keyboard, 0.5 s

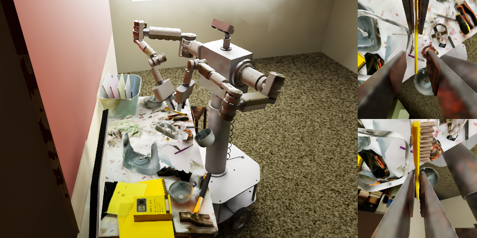R -39 1023 1604, 40 88 -24, 51 0 86, 6. L 10 999 1575, -18 98 11, 51 -1 86, 29. Camera 1289, 0 56 83, 100 0 0

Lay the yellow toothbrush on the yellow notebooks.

R> x6 L> a4 f13 w1 x1
